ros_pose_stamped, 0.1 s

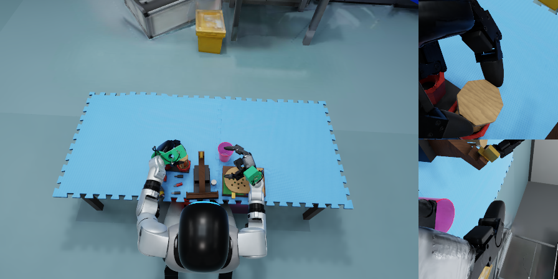R 332 -82 183, 5 99 -12, 89 1 45, 95, tips -4 29 126, -6 139 120, -42 46 51. L 393 100 101, -4 -70 -71, -100 7 -1, 44, tips -7 -62 130, -9 -114 125, -46 -48 60. Camera -132 -2 1105, 52 -1 -85, 1 -100 2
right_pose: {position: {x: 0.3323, y: -0.0821, z: 0.1830}, orientation: {x: -0.409, y: -0.626, z: -0.575, w: 0.333}}
right_gripper: {position: 0.0950}
right_thumb: {thumb_x: -0.0042, thumb_y: 0.0285, thumb_z: 0.1256}
right_index: {index_x: -0.0059, index_y: 0.1386, index_z: 0.1202}
right_middle: {middle_x: -0.0422, middle_y: 0.0460, middle_z: 0.0509}
left_pose: {position: {x: 0.3931, y: 0.0996, z: 0.1006}, orientation: {x: 0.627, y: -0.679, z: 0.264, w: 0.275}}
left_gripper: {position: 0.0437}
left_thumb: {thumb_x: -0.0067, thumb_y: -0.0625, thumb_z: 0.1295}
left_index: {index_x: -0.0085, index_y: -0.1140, index_z: 0.1251}
left_middle: {middle_x: -0.0462, middle_y: -0.0480, middle_z: 0.0600}

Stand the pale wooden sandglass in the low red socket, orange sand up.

right_pose: {position: {x: 0.3322, y: -0.0819, z: 0.1829}, orientation: {x: -0.409, y: -0.626, z: -0.575, w: 0.333}}
left_pose: {position: {x: 0.3940, y: 0.0993, z: 0.1113}, orientation: {x: 0.627, y: -0.679, z: 0.262, w: 0.278}}
left_gripper: {position: 0.0000}
left_thumb: {thumb_x: -0.0068, thumb_y: -0.0620, thumb_z: 0.1295}
left_index: {index_x: -0.0086, index_y: -0.1144, index_z: 0.1251}
